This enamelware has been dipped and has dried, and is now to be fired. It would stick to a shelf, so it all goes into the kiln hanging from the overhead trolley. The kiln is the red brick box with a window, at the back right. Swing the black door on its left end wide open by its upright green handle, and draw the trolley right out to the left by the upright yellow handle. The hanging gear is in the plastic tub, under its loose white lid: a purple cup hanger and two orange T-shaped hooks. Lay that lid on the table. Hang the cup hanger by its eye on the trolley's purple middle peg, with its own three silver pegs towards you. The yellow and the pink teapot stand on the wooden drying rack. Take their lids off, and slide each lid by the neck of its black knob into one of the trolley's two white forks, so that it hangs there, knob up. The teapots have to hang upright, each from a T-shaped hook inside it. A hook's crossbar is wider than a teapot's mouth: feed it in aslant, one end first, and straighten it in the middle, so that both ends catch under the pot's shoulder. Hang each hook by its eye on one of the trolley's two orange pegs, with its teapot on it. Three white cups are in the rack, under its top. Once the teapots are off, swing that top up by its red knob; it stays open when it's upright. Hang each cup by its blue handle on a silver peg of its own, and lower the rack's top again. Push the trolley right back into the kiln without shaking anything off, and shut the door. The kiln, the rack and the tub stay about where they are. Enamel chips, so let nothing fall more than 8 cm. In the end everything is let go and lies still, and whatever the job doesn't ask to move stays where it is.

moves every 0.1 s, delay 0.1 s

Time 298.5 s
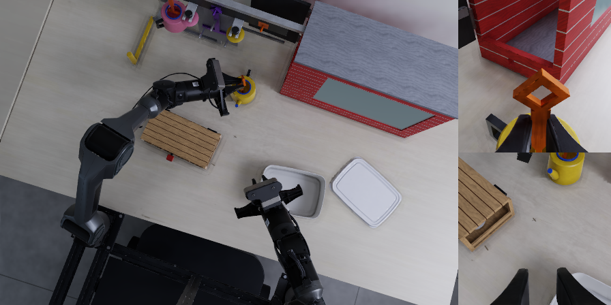C583 R520760264477570568595499532020 L511786333590537523524501403011

hold
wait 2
L502495500
L505489499500501500490
L505485499
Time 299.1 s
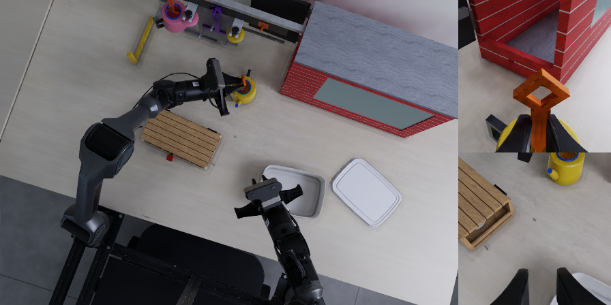C583 R520760264477570568595499532020 L512786333590536523525499403011

L503482499
L501482498
L500483499
L499477500
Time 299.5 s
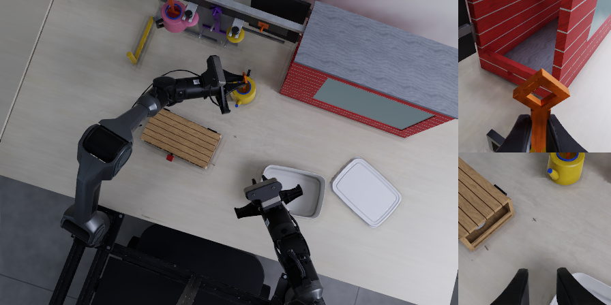C583 R520760264477570568595499532020 L512781333591535521523499403011

L499471500
L501463501502494503490
L502458503503489504490
L504459506503481505490
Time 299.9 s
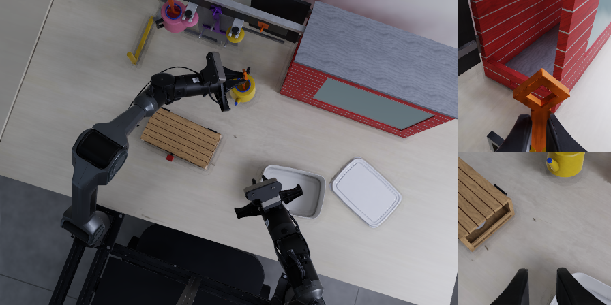C583 R520760264477570568595499532020 L512771334589537526529499404011

L506463507503476506490
L506467508503472506490
L504468509502470504490
L503467510501469501490
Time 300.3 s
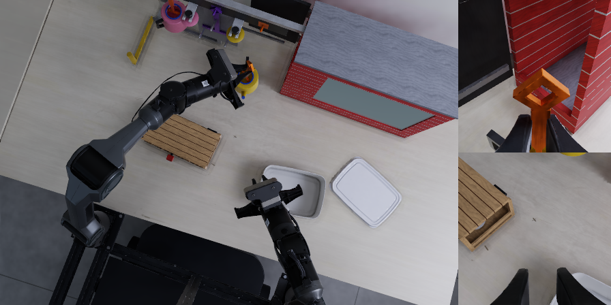C583 R520760264477570568595499532020 L515762335578542547549504413011

L502464510501469499490
L502463510501469498490
L502463511501469496490
L501473519502475497490
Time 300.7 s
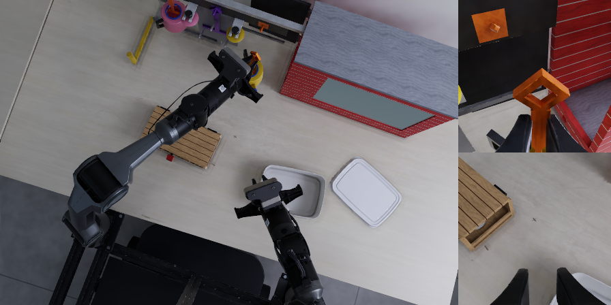C583 R520760264477570568595499532020 L518751339556541572578503438011

L499488527500480497490
L499500527500488499490
L497505524500493501490
L496502515501497502490
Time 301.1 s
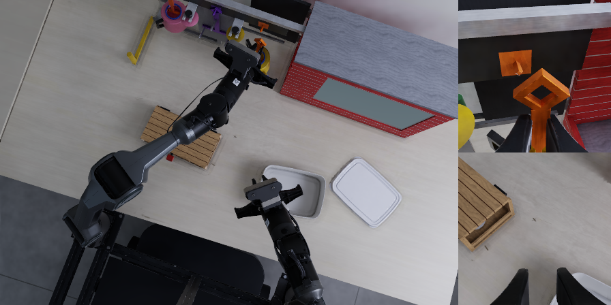C583 R520760264477570568595499532020 L520750346546540579587499450011

L495497508502498502490
L496493503502499502490
L497492502502499502490
L497492502502499502490
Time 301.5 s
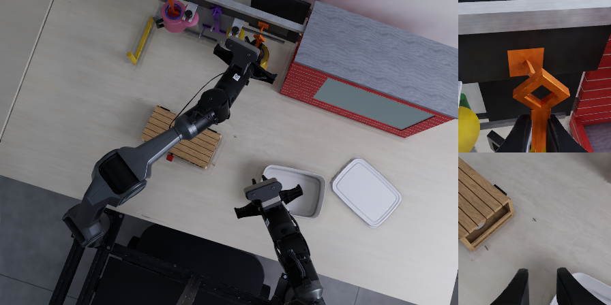C583 R520760264477570568595499532020 L520751347545541579587499451011

L496494502502499502490
L496495501
L497496501
L498496500
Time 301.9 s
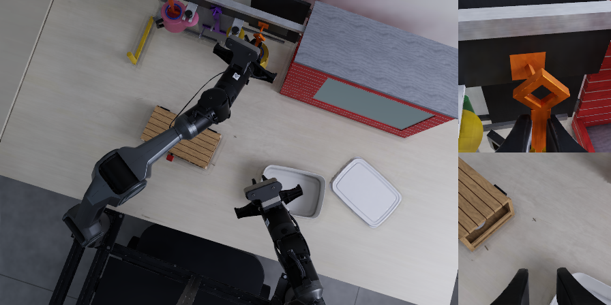C583 R520760264477570568595499532020 L519751348544541580587501452011

L499496500
L500496500
L500497500
L500497500
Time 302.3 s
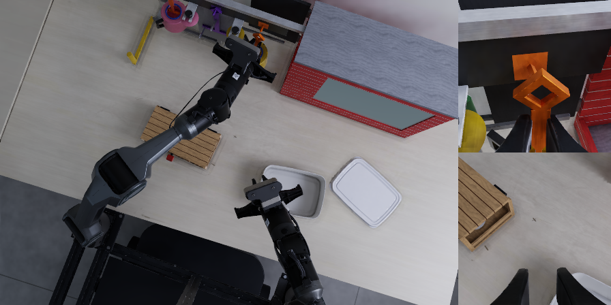C583 R520760264477570568595499532020 L519750348544541580588501452011

L500498500
hold
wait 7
L502501503500499499490
L503503506
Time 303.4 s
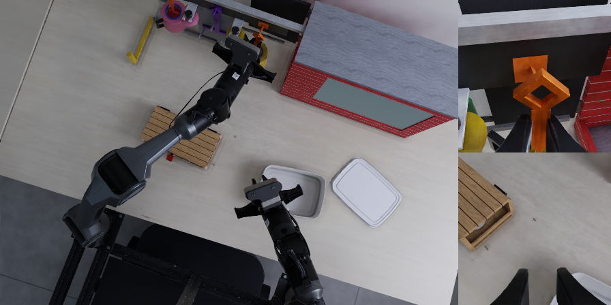C583 R520760264477570568595499532020 L519749348544540581588501452011

L504505509
L503510510500499500490
L502511507
L502510503
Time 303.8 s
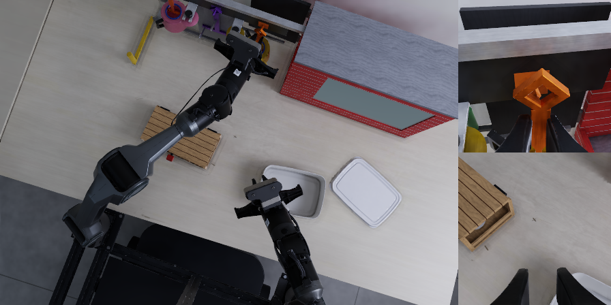C583 R520760264477570568595499532020 L520749350544538581588501452011

L502507501
L502505500
L501505500
L501506500
L501506500
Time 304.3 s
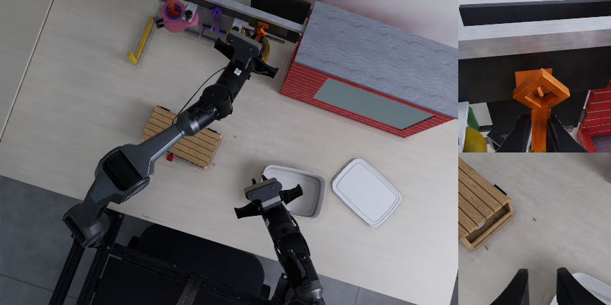C583 R520760264477570568595499532020 L520750351544538581588501453011

L501504500
L501503500
hold
hold
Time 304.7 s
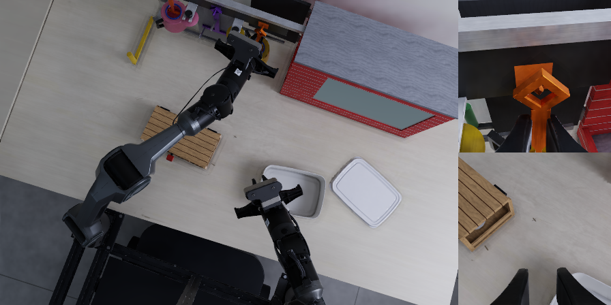C583 R520760264477570568595499532020 L520751351543539581588501453011

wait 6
L502501503
L503504506500499500490
L504505509501499499490
L503506511
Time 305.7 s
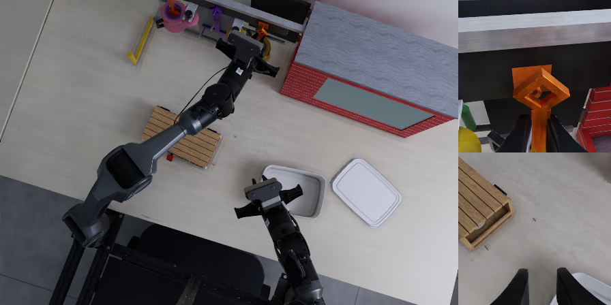C583 R520760264477570568595499532020 L521752352543538581588501453011

L502506511
L501506510
L501504506
L500502503
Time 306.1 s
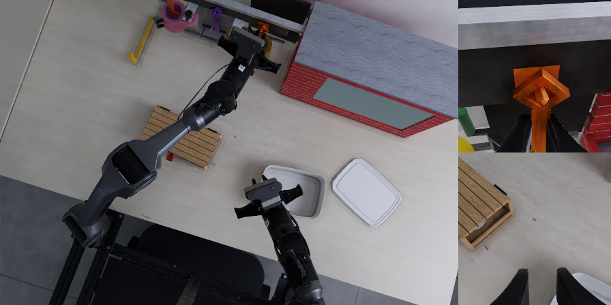C583 R520760264477570568595499532020 L522754355542538582589501454011

hold
hold
hold
hold
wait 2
